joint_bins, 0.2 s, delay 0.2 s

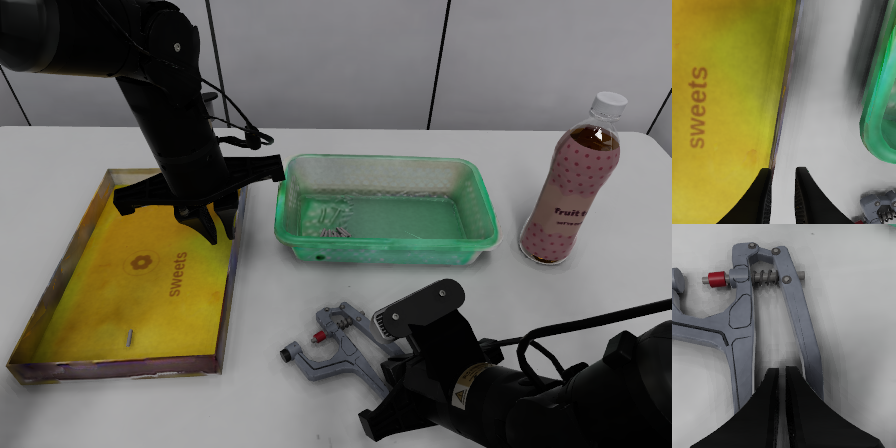R joints 54 109 -27 30 -31 -11, 252 -62 18, 59 37 -72, 52 -85 -1, 3. L joints -26 111 -83 0 56 -39, 378 128 97, 13 -8 -99, 23 -97 11, 12. Camera 15 2 445, 73 0 -68, 1 -100 1

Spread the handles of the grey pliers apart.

113 126 132 94 129 137 6 133 119 140 128 128 134 27
